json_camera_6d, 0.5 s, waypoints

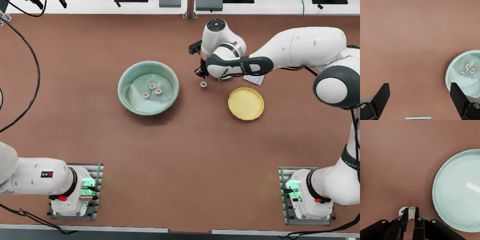R 132 -231 1119, 0 33 95, 86 -47 16, 16. L -475 -425 813, 6 31 95, 100 -2 -5, 89. Camera 1038, -1 -33 -94
{"right": {"position": [0.132, -0.231, 1.119], "rotation": [-0.502, -0.818, 0.282, 0.865, -0.474, 0.164], "gripper": 0.016}, "left": {"position": [-0.475, -0.425, 0.813], "rotation": [0.000, -0.952, 0.307, 0.998, -0.018, -0.054], "gripper": 0.089}}

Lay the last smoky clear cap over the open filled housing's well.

{"right": {"position": [0.134, -0.190, 1.115], "rotation": [-0.461, -0.834, 0.303, 0.887, -0.436, 0.151], "gripper": 0.004}, "left": {"position": [-0.475, -0.425, 0.813], "rotation": [0.000, -0.952, 0.307, 0.998, -0.017, -0.054], "gripper": 0.089}}
